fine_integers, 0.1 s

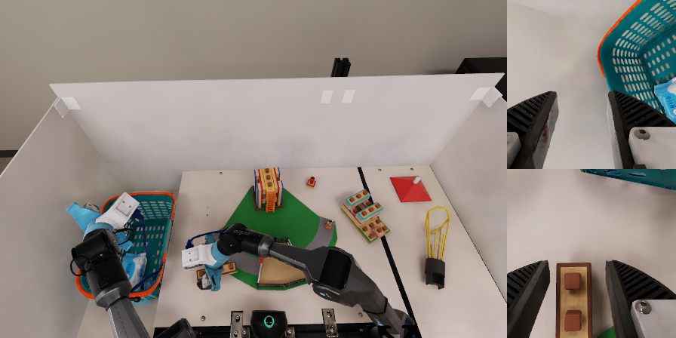R 186 246 55, -10 51 -86, 98 21 1, 50. L 267 476 282, 64 46 -61, -29 -60 -75, 43. Camera -80 70 905, 63 0 -78, -2 -100 -1
18646,24580,5464,-16892,-20920,-4834,5010,26662,47613,28195,-22115,7155,-6779,4288

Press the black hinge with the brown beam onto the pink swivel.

18429,24205,4075,-16978,-20957,-4467,4926,26683,47599,28168,-22133,7138,-6795,4327
